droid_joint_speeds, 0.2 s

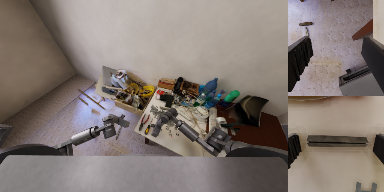R joints 121 -84 -124 -64 20 82 -21, 417 -95 19, 9 19 -98, 91 -42 0, 77. L joints 71 81 -36 -93 0 86 -44, 461 181 115, 38 -17 -91, -42 -91 0, 51. Torso joints 134. Base. Camera 63 0 952, 64 0 -77, 1 -100 0

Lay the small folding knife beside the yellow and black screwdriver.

[0.01, 0.00, 0.02, -0.19, 0.00, 0.21, 0.02, 0.21, 0.00, 0.00, 0.00, 0.00, 0.00, 0.00, 0.00, 0.48, 0.000, 0.000, 0.000, 0.00]
